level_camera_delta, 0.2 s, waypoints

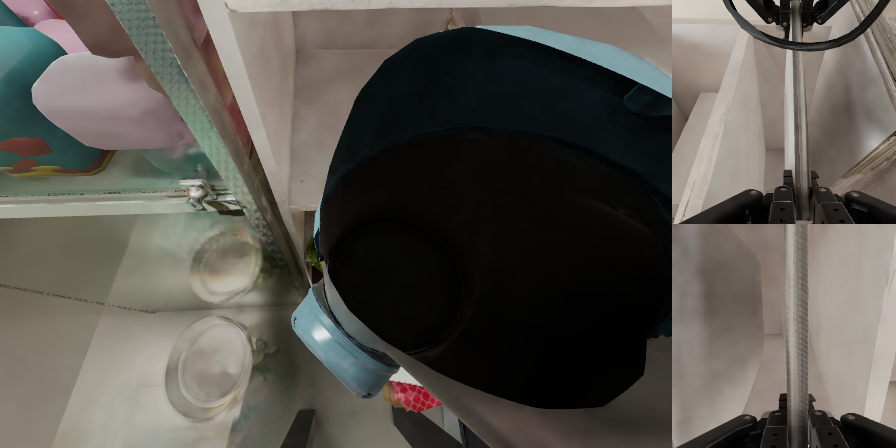R 418 179 215, 30 0 95, 0 -100 0, 13. L 209 180 234, 66 0 75, 0 100 0, 13. Camera 410, 2 89 46, 100 -2 0

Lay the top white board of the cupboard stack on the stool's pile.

R463500469500494500487 L467499488500505500487
